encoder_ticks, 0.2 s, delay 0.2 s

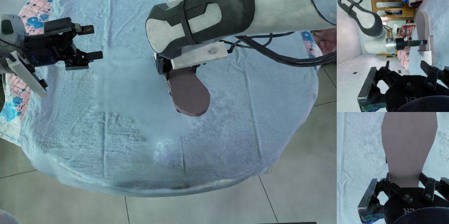R joints 20 18 6 -121 1 135 10, 495 -56 101, -8 1 -100, -27 96 3, 83. L joints 40 15 -27 -137 -83 95 61, 492 156 249, 18 -98 -1, 0 1 -100, 88. Camera 72 1 706, 44 -2 -90, -2 -100 2
2273,2250,2121,667,2055,3589,2161,83,2509,2222,1741,488,1101,3127,2737,88

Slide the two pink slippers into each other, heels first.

2285,2314,2107,697,2025,3627,2172,43,2509,2222,1742,488,1101,3127,2737,88
